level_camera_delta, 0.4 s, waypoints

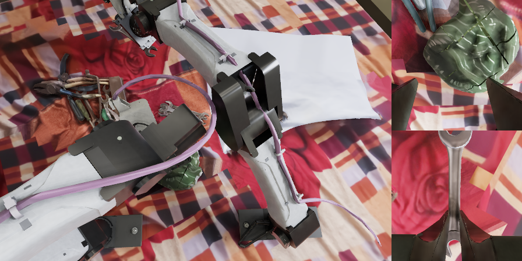R -160 483 414, -54 70 46, 60 -6 80, 13. L -82 467 53, -15 95 29, 91 1 42, 87. Camera 584, 1 96 27, 100 -2 0

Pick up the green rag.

R499502501500499500487 L500500500500500500500
